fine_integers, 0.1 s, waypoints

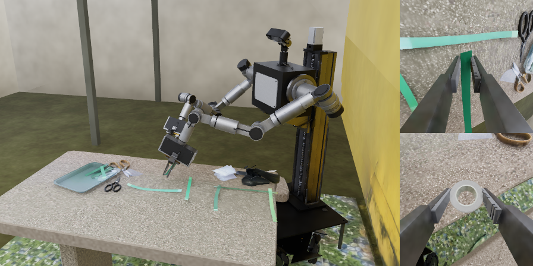R 555 -204 75, 55 27 -79, 45 -89 0, 41. L 640 91 77, 38 -20 -90, 73 -53 42, 13. Camera 1026 1618 851, -32 -88 -34, -94 34 0
55459,-20403,7452,-27623,-6593,-9478,4057,63992,9115,7724,24523,12674,3554,1306

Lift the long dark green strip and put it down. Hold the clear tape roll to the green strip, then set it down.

55369,-20407,7455,-27617,-6523,-9579,3451,63909,9235,7813,24528,12700,3569,624
